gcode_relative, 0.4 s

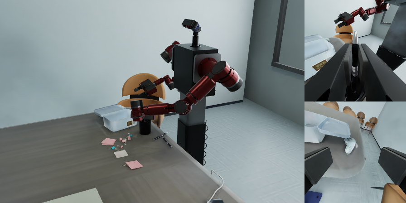R 284 -429 139, 92 0 -38, 11 -96 27, 78. L 364 38 153, -49 -84 -25, -86 50 0, 9. Camera 939 1740 890, -32 -88 -34, -94 34 0

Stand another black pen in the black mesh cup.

T2 G91 G1 X-0.5 Y-0.4 Z-10.6 A-0.2 B-0.2 C0.5 S0.0
